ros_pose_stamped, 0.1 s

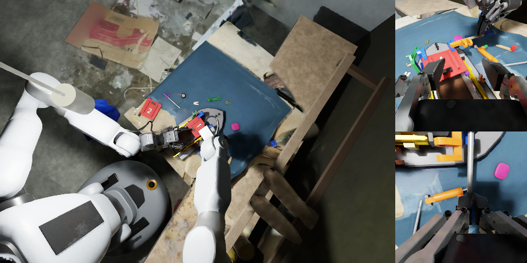R 613 -44 79, 28 1 -96, 96 -3 28, 7. L 503 66 121, 81 -37 -46, -43 -90 -2, 62. Camera 463 -40 1087, 8 11 -99, 81 -59 0
right_pose: {position: {x: 0.6125, y: -0.0438, z: 0.0787}, orientation: {x: 0.711, y: 0.689, z: 0.106, w: 0.093}}
right_gripper: {position: 0.0073}
left_pose: {position: {x: 0.5028, y: 0.0660, z: 0.1212}, orientation: {x: 0.832, y: -0.194, z: 0.510, w: 0.105}}
left_gripper: {position: 0.0616}

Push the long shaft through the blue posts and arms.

right_pose: {position: {x: 0.6142, y: -0.0425, z: 0.0797}, orientation: {x: 0.711, y: 0.689, z: 0.108, w: 0.094}}
right_gripper: {position: 0.0000}
left_pose: {position: {x: 0.5028, y: 0.0659, z: 0.1211}, orientation: {x: 0.831, y: -0.194, z: 0.510, w: 0.105}}
left_gripper: {position: 0.0609}
